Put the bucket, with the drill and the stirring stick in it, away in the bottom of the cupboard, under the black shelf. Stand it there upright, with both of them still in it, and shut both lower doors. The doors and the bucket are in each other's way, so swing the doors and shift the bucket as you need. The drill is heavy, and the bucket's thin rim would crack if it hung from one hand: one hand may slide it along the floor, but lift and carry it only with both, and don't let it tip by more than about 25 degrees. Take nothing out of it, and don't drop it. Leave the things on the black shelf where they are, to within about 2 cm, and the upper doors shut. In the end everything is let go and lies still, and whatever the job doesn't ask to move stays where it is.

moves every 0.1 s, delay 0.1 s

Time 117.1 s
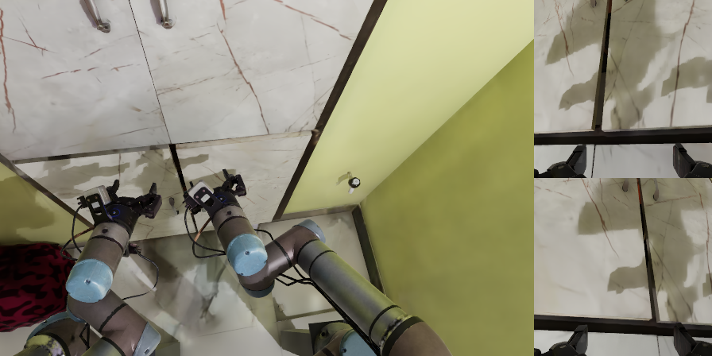C568 R479739343466554577408500460087 L435737337508550586400502508087

hold
hold
hold
hold
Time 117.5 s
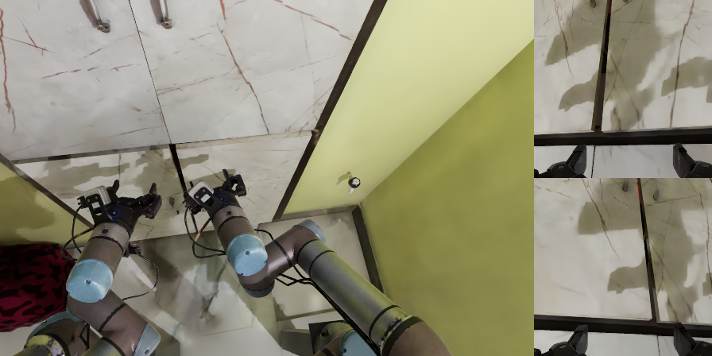C568 R479739343466554577408500460087 L435737337508550586400502508087

hold
hold
hold
hold
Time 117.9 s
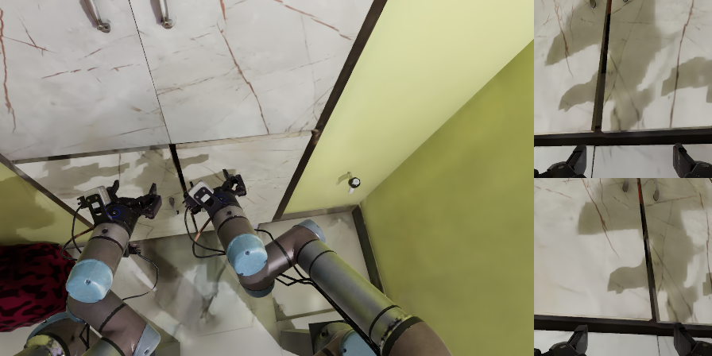C568 R479739343466554577408500460087 L435737337508550586400501508087

hold
hold
hold
hold
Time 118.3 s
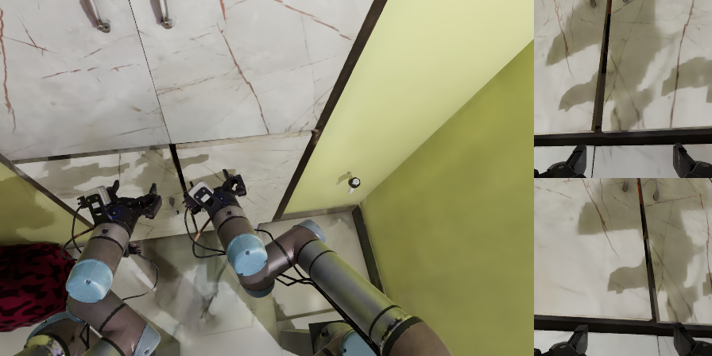C568 R479739343466554577408500460087 L435737337508550586400501508087

done
